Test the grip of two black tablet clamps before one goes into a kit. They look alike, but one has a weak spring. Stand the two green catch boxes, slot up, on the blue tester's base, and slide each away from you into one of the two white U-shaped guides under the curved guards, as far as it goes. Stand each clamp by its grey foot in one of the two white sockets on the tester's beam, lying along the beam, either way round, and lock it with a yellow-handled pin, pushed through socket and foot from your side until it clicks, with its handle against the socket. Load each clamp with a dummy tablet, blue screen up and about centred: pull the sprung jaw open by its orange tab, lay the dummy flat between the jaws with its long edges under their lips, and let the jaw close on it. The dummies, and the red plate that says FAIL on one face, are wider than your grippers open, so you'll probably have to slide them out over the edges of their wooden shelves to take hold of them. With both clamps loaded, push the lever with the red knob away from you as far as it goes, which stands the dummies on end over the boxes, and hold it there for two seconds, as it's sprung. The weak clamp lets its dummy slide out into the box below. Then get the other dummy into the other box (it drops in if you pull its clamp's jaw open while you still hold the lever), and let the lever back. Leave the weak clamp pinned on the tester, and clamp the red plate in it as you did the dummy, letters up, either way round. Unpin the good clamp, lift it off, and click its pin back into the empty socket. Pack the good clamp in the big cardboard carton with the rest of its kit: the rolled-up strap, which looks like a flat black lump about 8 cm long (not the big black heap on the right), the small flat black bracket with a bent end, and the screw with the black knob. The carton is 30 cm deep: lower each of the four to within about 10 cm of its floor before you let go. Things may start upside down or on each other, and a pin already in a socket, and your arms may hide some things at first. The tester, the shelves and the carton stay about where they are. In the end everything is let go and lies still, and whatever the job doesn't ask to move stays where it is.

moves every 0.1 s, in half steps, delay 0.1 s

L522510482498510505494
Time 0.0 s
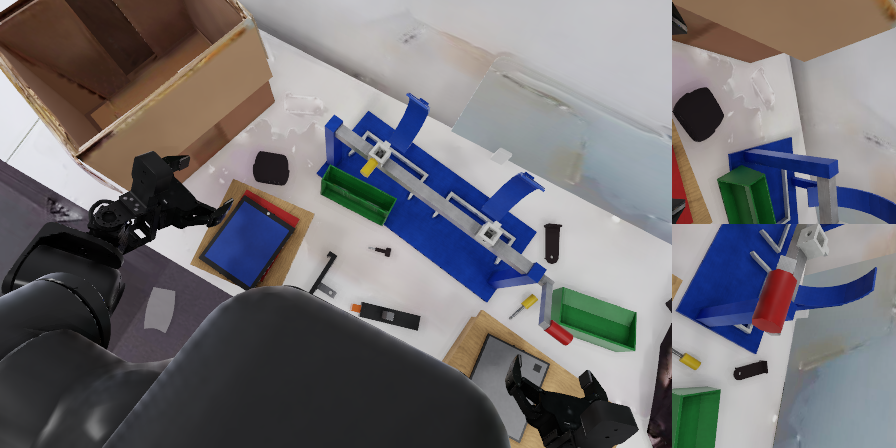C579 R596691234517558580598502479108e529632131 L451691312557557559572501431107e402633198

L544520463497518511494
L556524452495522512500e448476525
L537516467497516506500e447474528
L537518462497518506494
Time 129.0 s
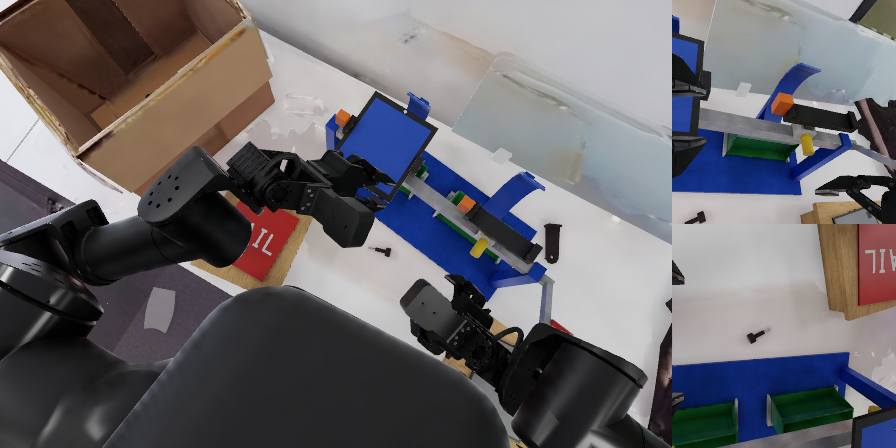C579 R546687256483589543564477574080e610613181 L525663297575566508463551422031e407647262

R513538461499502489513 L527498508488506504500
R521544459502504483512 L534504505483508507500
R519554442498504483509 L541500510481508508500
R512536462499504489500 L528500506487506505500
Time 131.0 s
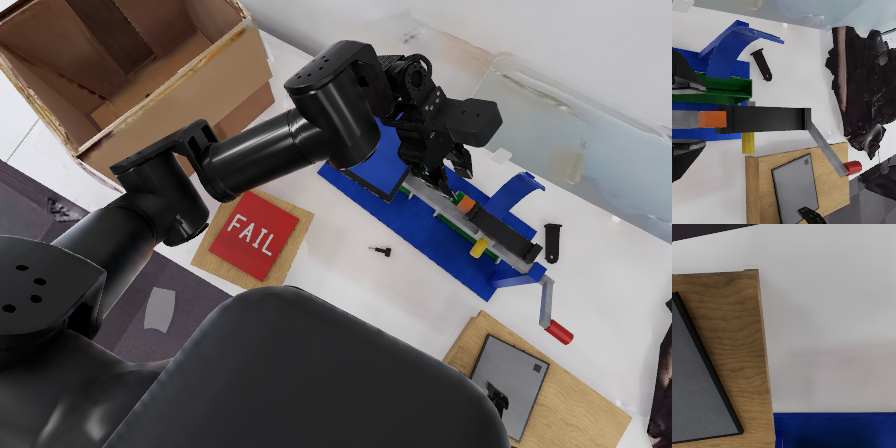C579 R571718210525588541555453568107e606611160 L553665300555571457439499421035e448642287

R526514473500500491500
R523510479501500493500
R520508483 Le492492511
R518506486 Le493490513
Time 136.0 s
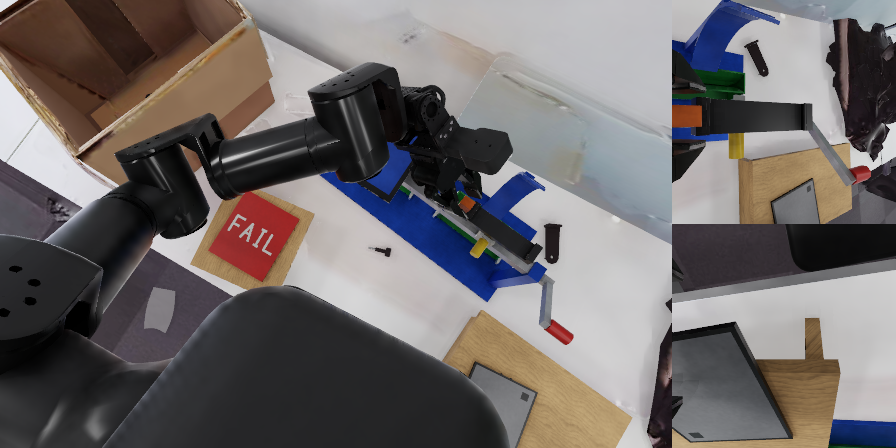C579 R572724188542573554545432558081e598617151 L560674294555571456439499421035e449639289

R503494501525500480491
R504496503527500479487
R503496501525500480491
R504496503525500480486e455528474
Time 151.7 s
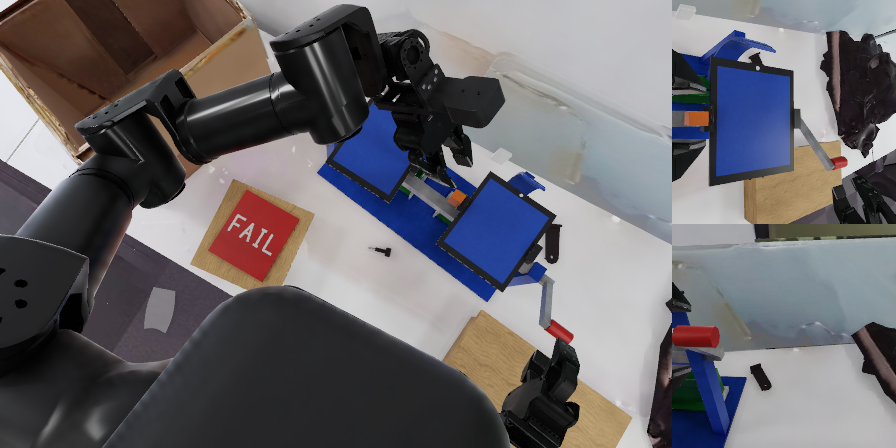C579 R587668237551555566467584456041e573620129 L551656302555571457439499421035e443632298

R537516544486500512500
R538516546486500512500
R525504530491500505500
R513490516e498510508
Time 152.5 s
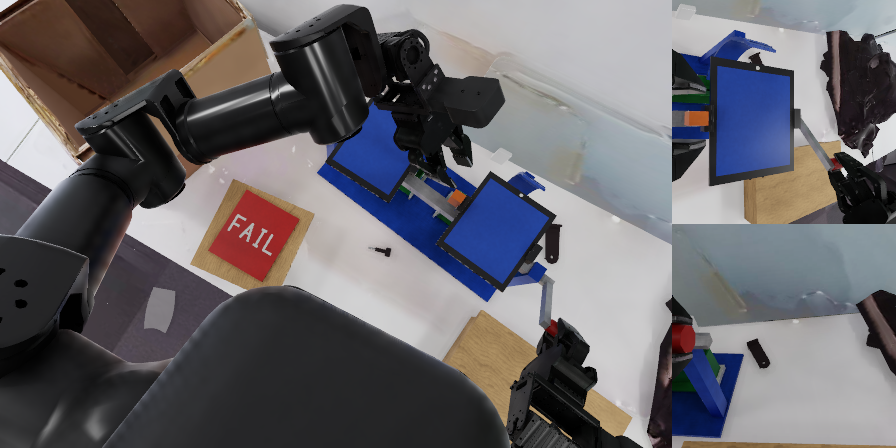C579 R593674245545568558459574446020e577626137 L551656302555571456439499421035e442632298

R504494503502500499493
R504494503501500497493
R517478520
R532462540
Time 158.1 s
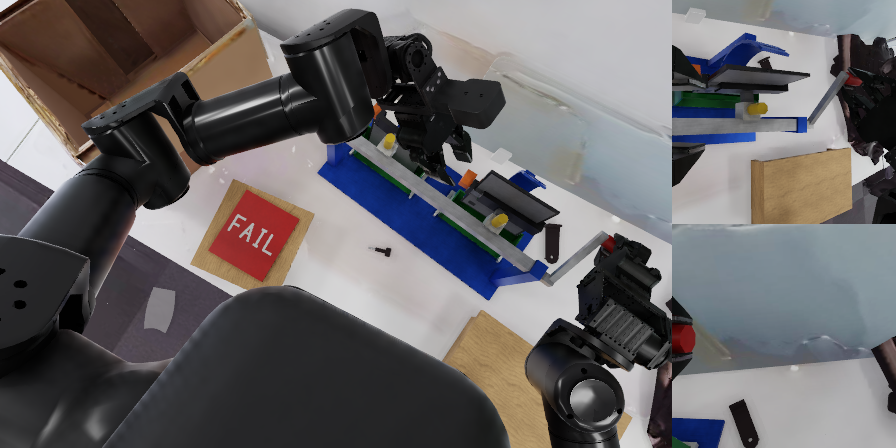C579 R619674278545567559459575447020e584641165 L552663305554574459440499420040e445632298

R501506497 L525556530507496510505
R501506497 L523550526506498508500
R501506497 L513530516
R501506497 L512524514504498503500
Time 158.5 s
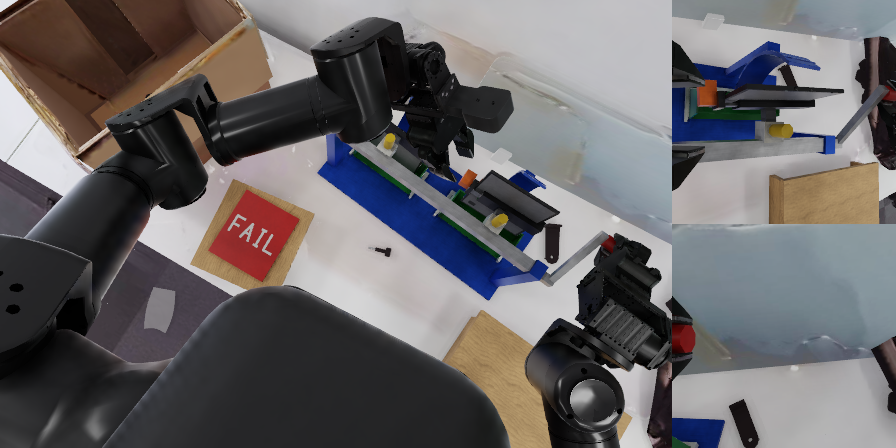C579 R619674278545567559459575447020e584641165 L556674311550578462442498419045e451631297

R501506497 L513524516505498504500
R501506497 L514524513
R501506497 L513518511504500503500
R501506497 L509516509
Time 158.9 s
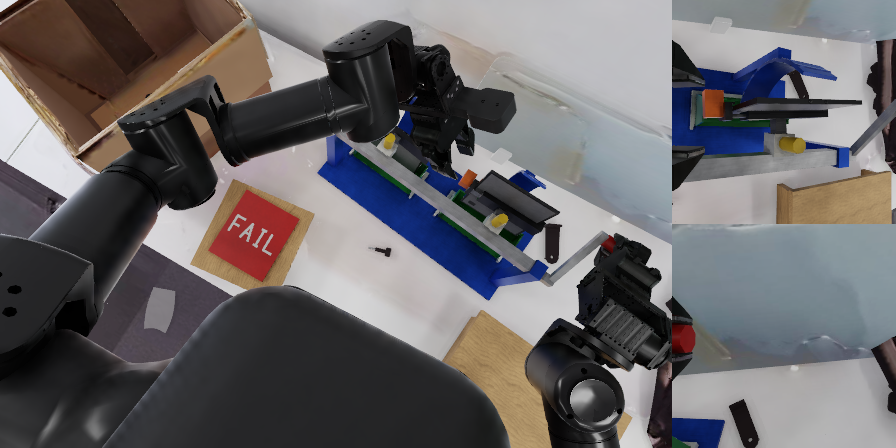C579 R619674278545567559459575447020e584641165 L558679313548580464443498418045e454631297

R501506497 L508512507
R501506497 L506510508503500501500
R501506497 L508508507
R501506497 L509506504504500503500
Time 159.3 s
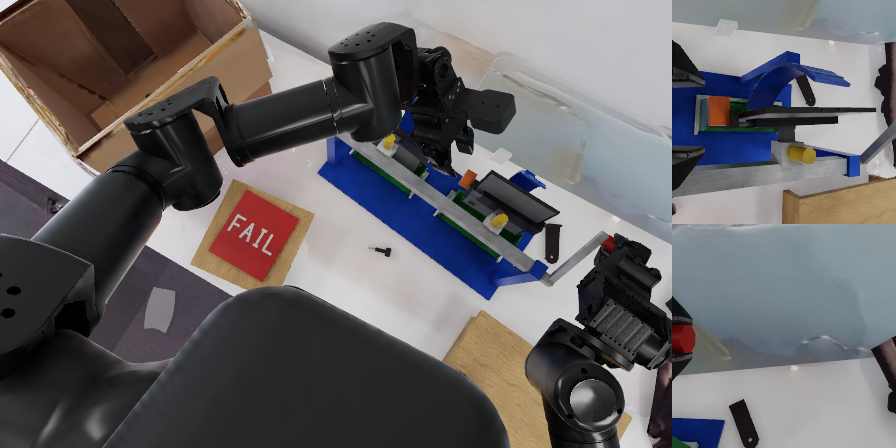C579 R619674278545567559459575447020e584641165 L559682315547581465443498418045e456630297

R501506497 L507508505
R501506497 L506504503
R501506497 L504502503e502490508
R501506497 L504498500e500490509
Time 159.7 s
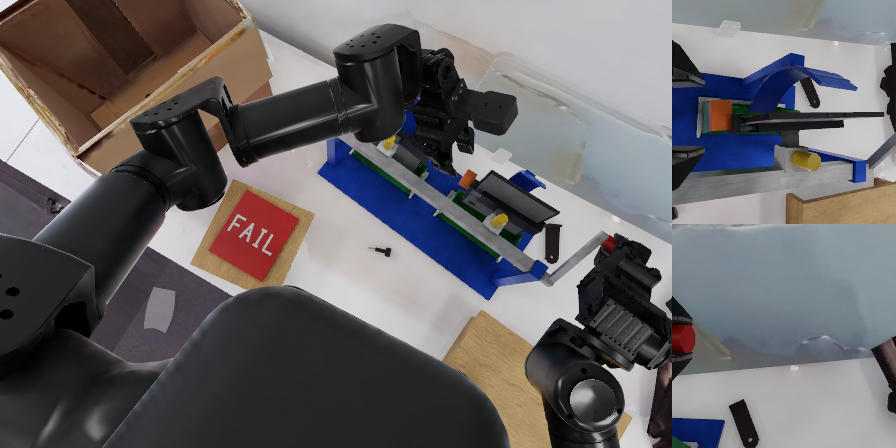C579 R619674278545567559459575447020e584641165 L560684316547582466443498418045e458630297

R501506497 L500498504
R501506497
R501506497
R501506497
R501506497
R501506497
R501506497
R501506497
R501506497
R501506497
R501506497
R501506497 L506514494498498501500
R501506497 L512530489496498502500
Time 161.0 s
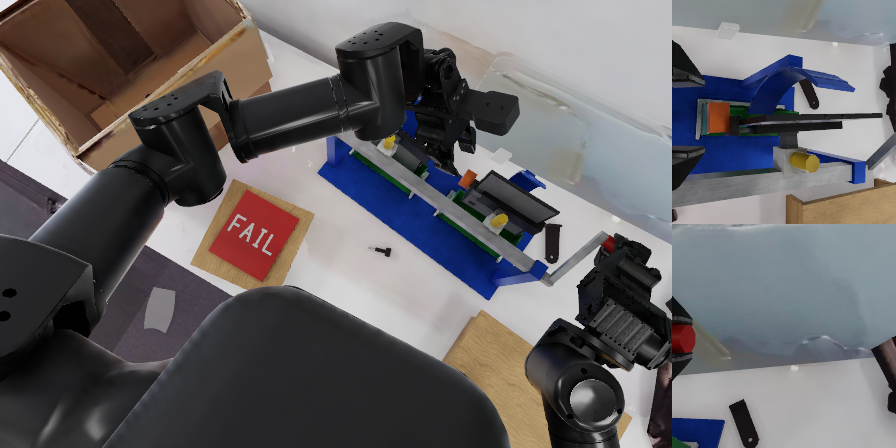C579 R619674278545567559459575447020e584641165 L560684317547582467444499417045e459629297

R501506497 L516536483496498505500
R501506497 L516538483496498505500
R501506497 L511524490
R501506497 L507522492496498502500
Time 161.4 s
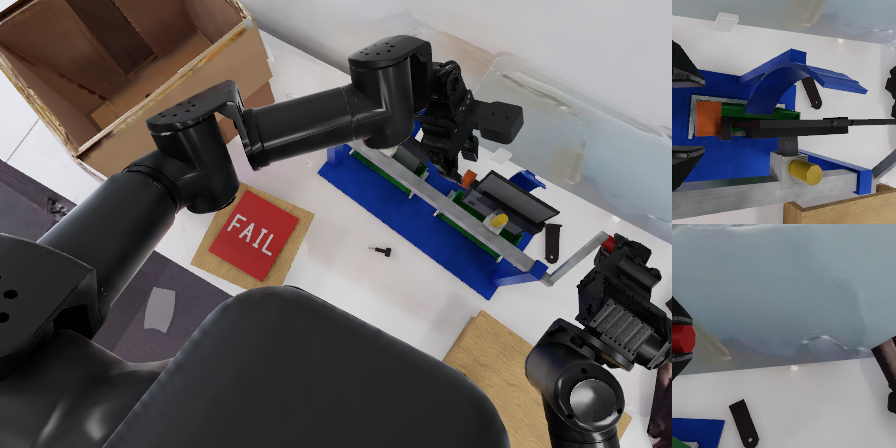C579 R619674278546567559459575447020e584641165 L563690314545582466444496417045e462630295

R501506497 L509524491
R501506497 L510522488496498502500
R501506497 L504516491e509492504
R501506497 L502506495e502490508
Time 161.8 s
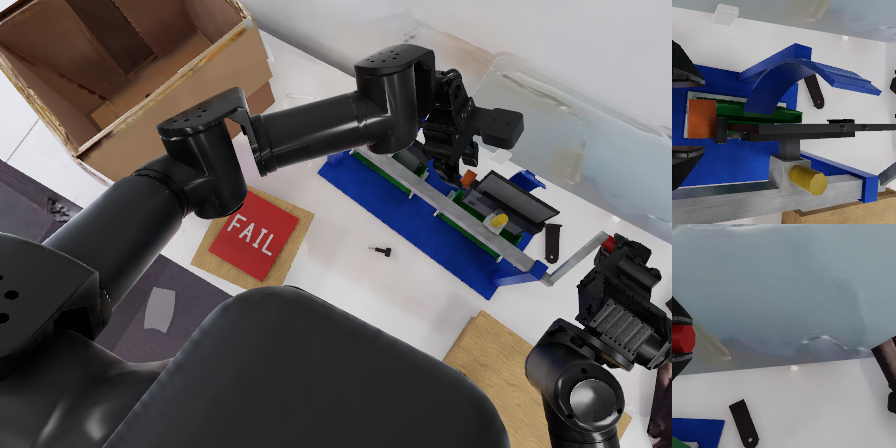C579 R619674278546567559459575447020e584641165 L565694313545582465446494416045e465630294

R501506497 L497502504
R501506497 L499500503501500502474
R501506497 L500500500501500502475
R501506497 L500500500500500500483
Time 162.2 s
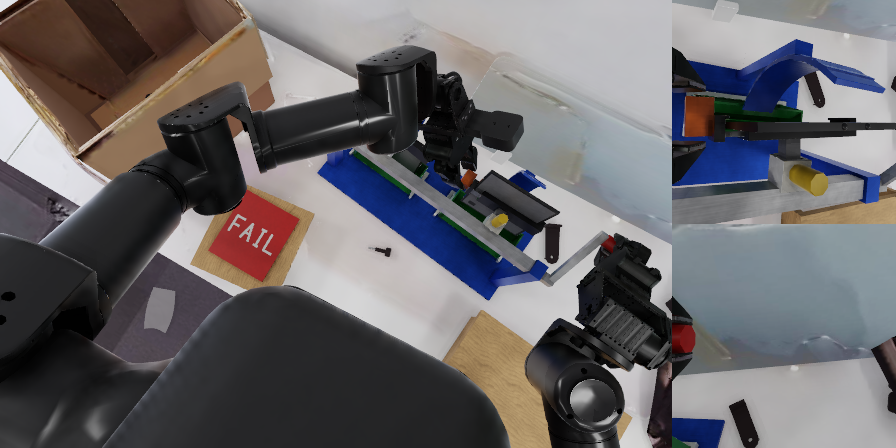C579 R619674278546567559459575447020e584641165 L565694313545582465446494416033e465629295

R501506497 L499500498500500500491
R501506497 L501500497500500500491
R501506497 L502500499500500500491
R501506497 L505500502500508500490
R501506497 L509500504500514500490
R501506497 L507500505500512500490
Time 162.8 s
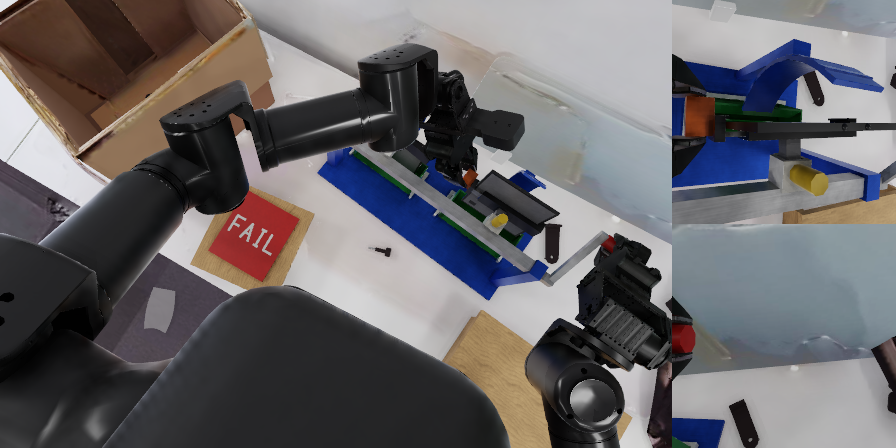C579 R619674278546567559459575447020e584641165 L565694313544582463443494418029e466628295

R501506497 L500500504
R501506497 L492500506
R501506497 L490500507
R501506497 L487500509
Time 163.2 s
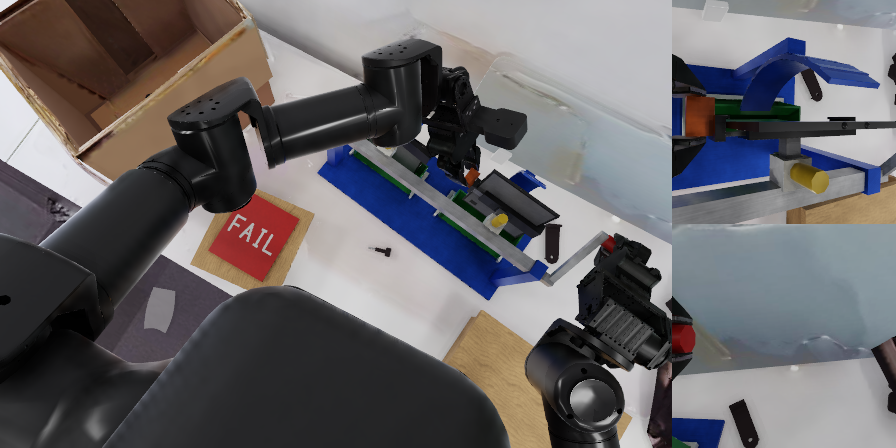C579 R619674278546567559459575447020e584641165 L566694313543582461440494421029e469627295

R501506497 L489502508
R501506497 L490502507e494492510
R501506497 L492504506e496492509
R501506497 L491502509
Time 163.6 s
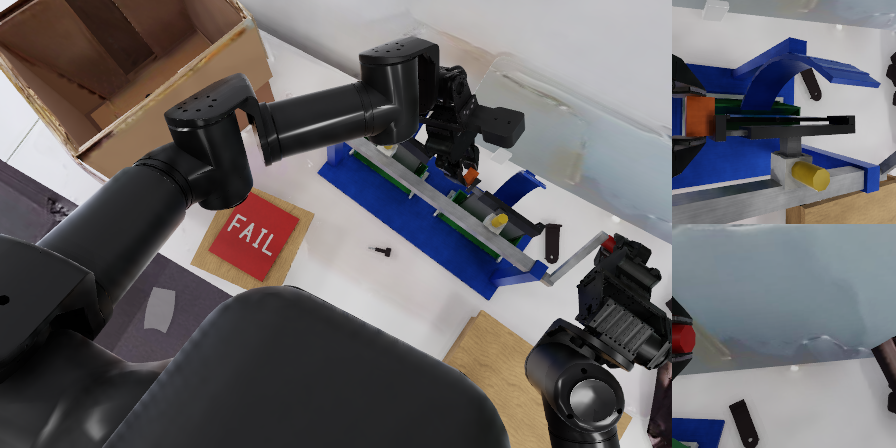C579 R619674278546567559459575447020e584641165 L565694314543581461440494421029e468626296

R501506497 L492502506
R501506497 L492502506
R501506497 L494504506
R501506497 L494504506
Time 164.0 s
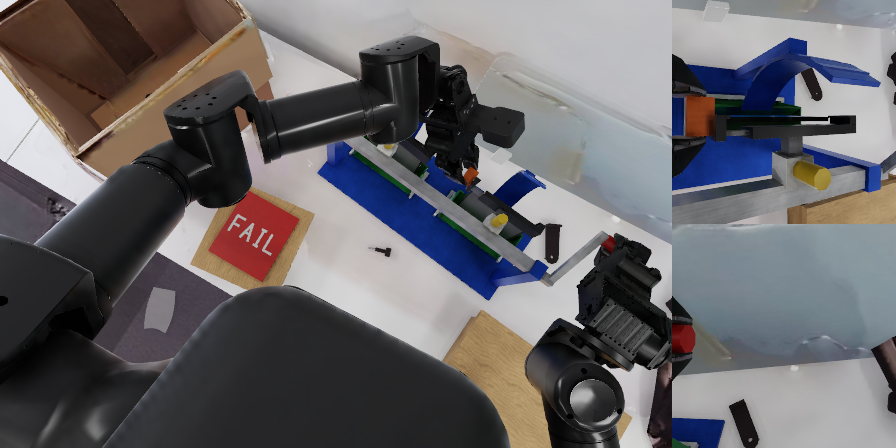C579 R619674278546567559459575447020e584641165 L565694314543582461439494421029e468626296

R501506497 L494504506
R501506497 L494504506
R501506497 L494502506
R501506497 L494502506
R501506497 L494502506
R501506497 L494502506
R501506497 L494502506
R501506497 L494502506
R501506497 L494502506
R501506497 L502504499
R501506497 L510504493
R501506497 L515504490
R501506497 L515502490
R501506497 L517502489
R501506497 L517504489
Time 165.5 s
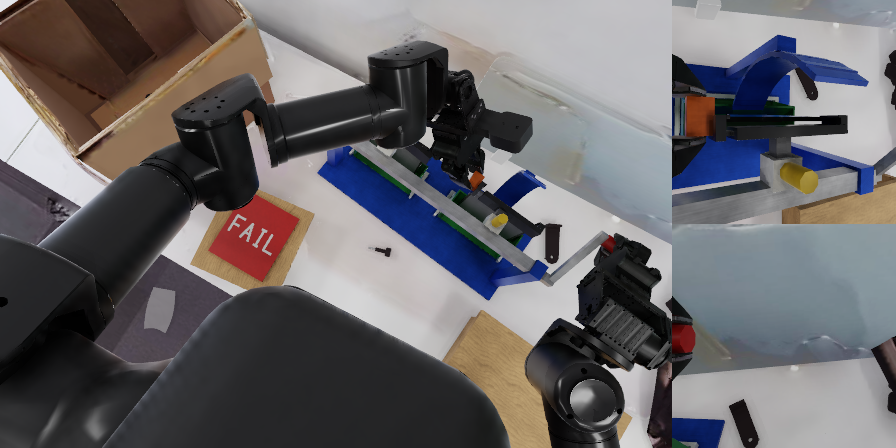C579 R619674278546567559459575447020e584641165 L568694311543582461439494421029e470625295

R501506497 L509504495
R501506497 L504502498
R501506497 L502502499501498502519
R501506497 L502502499501498502519
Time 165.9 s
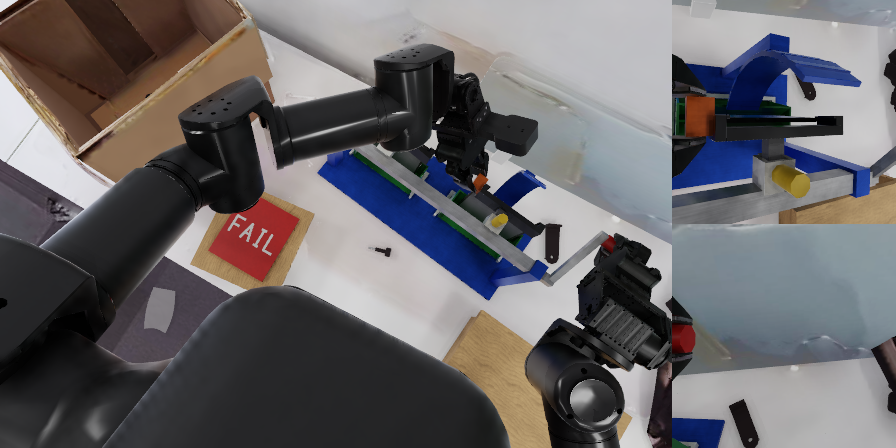C579 R619674278546567559459575447020e584641165 L569694311542582461440493420031e472625295

R501506497 L504498495500500500514
R501506497 L506498494
R501506497 L506498494
R501506497 L506498494
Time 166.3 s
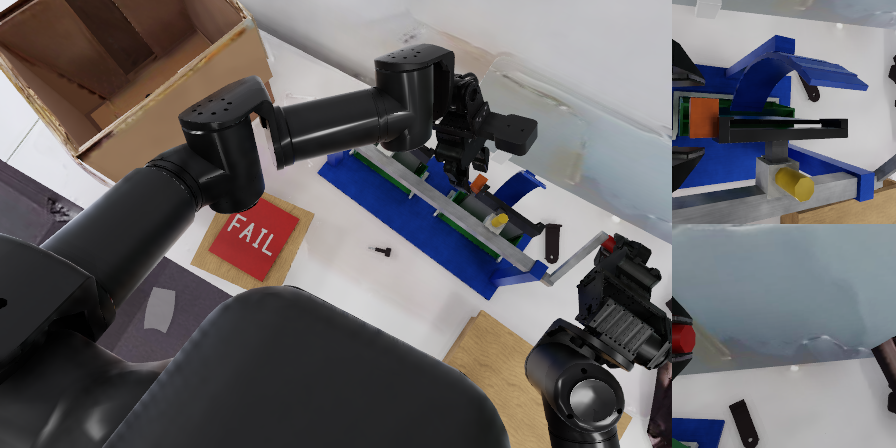C579 R619674278546567559459575447020e584641165 L569695311542583462441493420046e471625295

R501506497 L506498494
R501506497 L493472504
R501506497 L480446513
R501506497 L474432523e454476538
R501506497 L487454514e471480527
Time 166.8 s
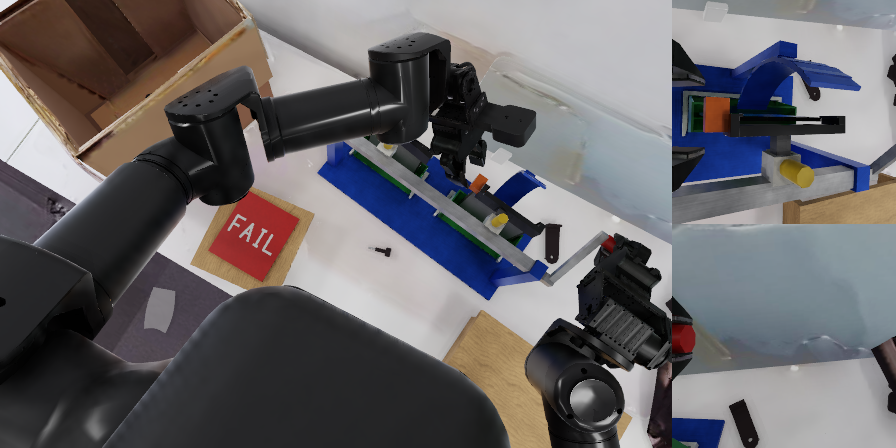C579 R619674278546567559459575447020e584641165 L566689313541583462441492420046e467624298

R492492484500500500506 L487456498
R481480472 L480444479
R475476466 L476430476
R485488476 L487452484
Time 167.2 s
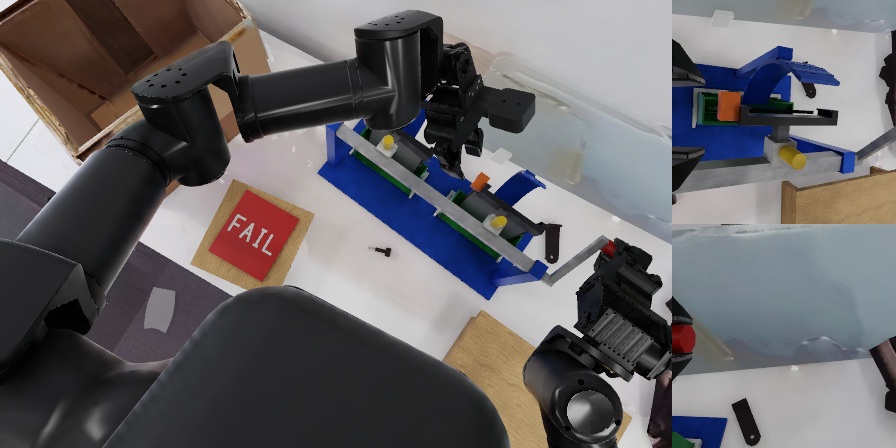C579 R617670275546566560460575448020e584640162 L561679313541583462441493420046e460621302

R482492475 L490456476
R478488467 L482448466
R472486460 L481434460
R481494472 L489454474
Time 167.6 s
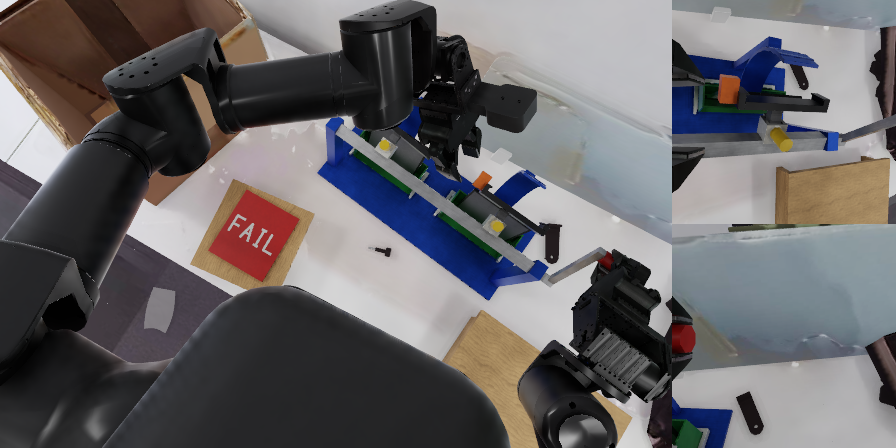C579 R612666269546566560460575448020e583637156 L556667308541583462441493420046e454619305

R474496464 L498478488
R464494449 L502496495
R472500460e480494466 L504496495
R472508460498500501514e473494462 L504496495
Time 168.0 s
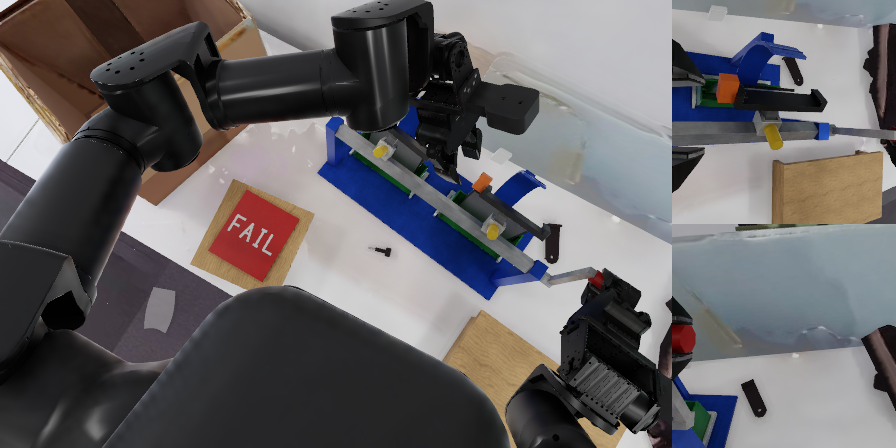C579 R607665262546566560460575447020e582635151 L556665307542583462441493420046e452618306

R464512449 L503496496
R470510461498500501496 L503498496
R474514468498500501490 L504496495
R476516467500500500492 L504496495
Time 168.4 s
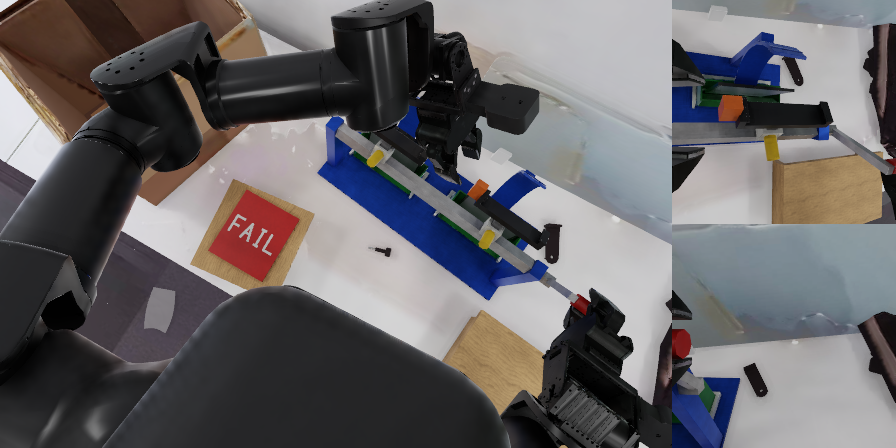C579 R601667254545567559459574447026e577633143 L556665307542583462441493420046e452618306

R477514469 L503496496
R482512475 L503498496
R486510482 L504498495
R490506485e480498483 L504496495
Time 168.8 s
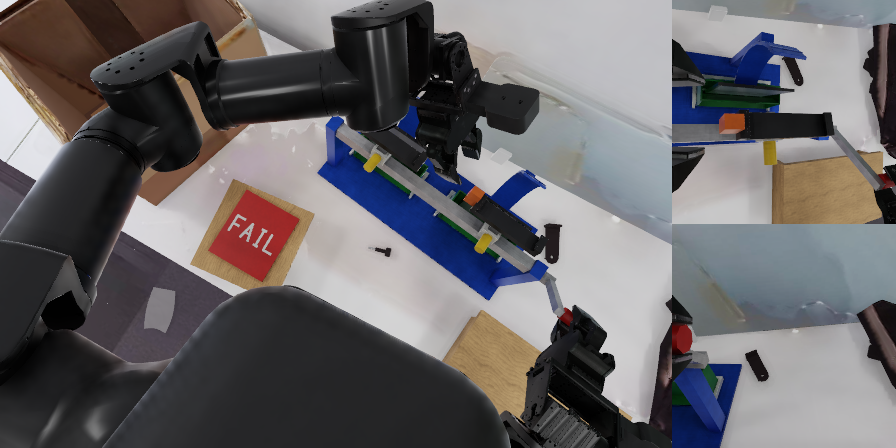C579 R597671249545567558459574446021e574630138 L555665307542583462441493420046e452618306

R492504489e479498486 L504496495
R494502492 L504496495
R498498496 L504496495
R498498496 L503496494
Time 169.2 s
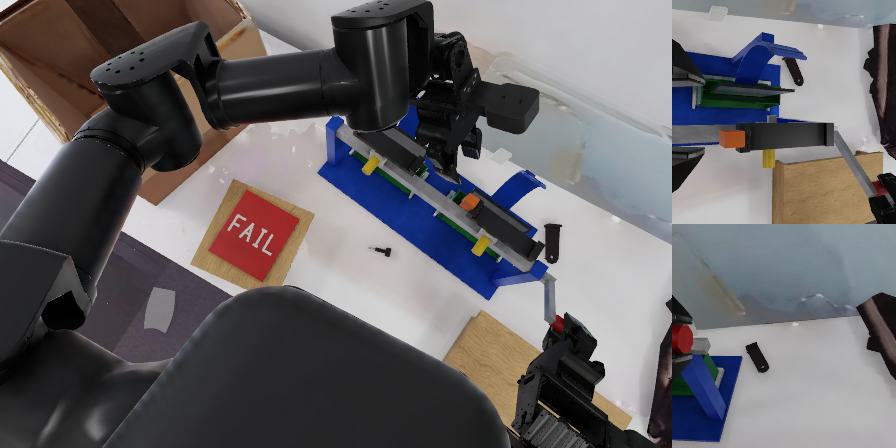C579 R595673246545568558458573446021e571630136 L555665307542583462441493420046e452618306

R498500496 L503498496
R495502496
R496500497
hold
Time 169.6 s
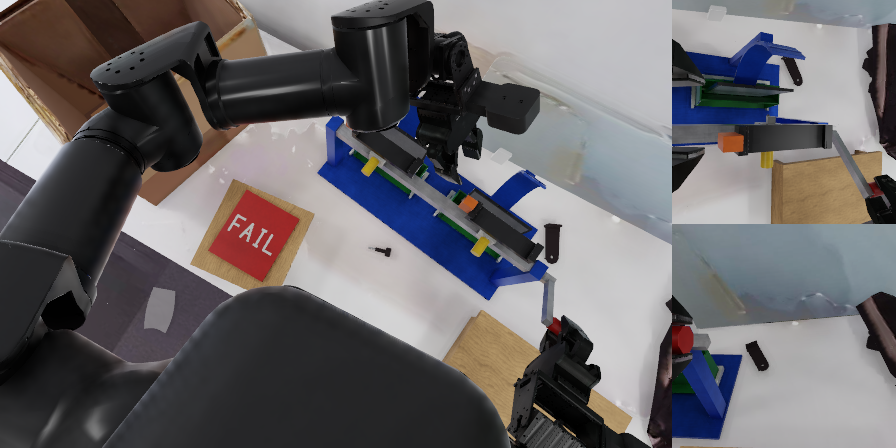C579 R594674245545567559459574447021e570629135 L556665307542583462441493420046e452618306

hold
hold
hold
R500498500500500500519 L479510482504500498500
R500500500500500500519 L458520463510498497500
